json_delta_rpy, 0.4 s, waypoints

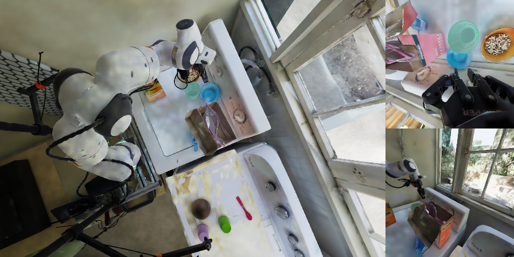R 554 210 194, 14 -37 -92, 11 93 -36, 34. Camera 358 -79 1171, 3 7 -100, 92 -40 0

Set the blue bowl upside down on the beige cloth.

{"arm": {"position": {"x": 19.8, "y": 30.3, "z": -71.6}, "rotation": {"roll": 3.4, "pitch": -6.7, "yaw": -9.7}}}
